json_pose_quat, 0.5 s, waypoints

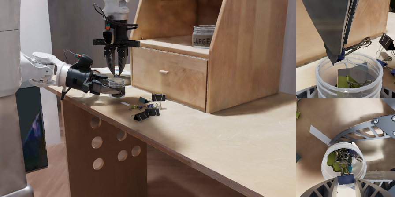R 388 79 88, 0 0 -100, -60 80 0, 16. L 381 73 35, 69 -68 -26, -70 -71 0, 50. Camera -197 -792 323, 61 74 -29, 77 -64 -1
{"right": {"position": [0.388, 0.079, 0.088], "rotation": [0.001, 0.317, -0.948, 0.000], "gripper": 0.016}, "left": {"position": [0.381, 0.073, 0.035], "rotation": [0.233, 0.733, -0.301, 0.563], "gripper": 0.050}}

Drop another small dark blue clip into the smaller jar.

{"right": {"position": [0.387, 0.041, 0.091], "rotation": [-0.002, 0.203, -0.979, -0.002], "gripper": 0.031}, "left": {"position": [0.381, 0.073, 0.036], "rotation": [0.233, 0.733, -0.302, 0.564], "gripper": 0.009}}
